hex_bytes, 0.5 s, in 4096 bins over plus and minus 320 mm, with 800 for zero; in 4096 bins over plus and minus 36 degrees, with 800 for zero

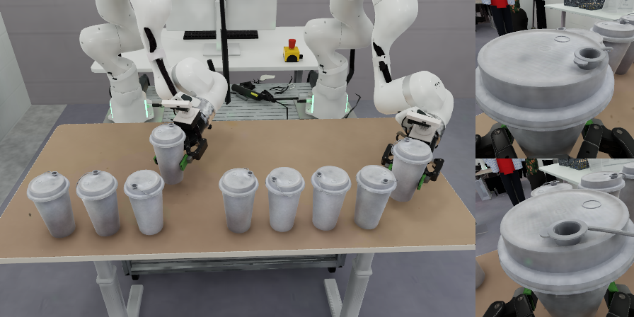R -184 637 863, -35 26 -90, -93 1 36, 68. L 412 641 791, -53 26 -81, -84 1 55, 68. Camera 729, 0 58 81, 100 0 0

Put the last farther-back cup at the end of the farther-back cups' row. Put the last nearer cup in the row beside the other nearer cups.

892588A1FBBE8036F3A497A873691B8E27F07BDA41
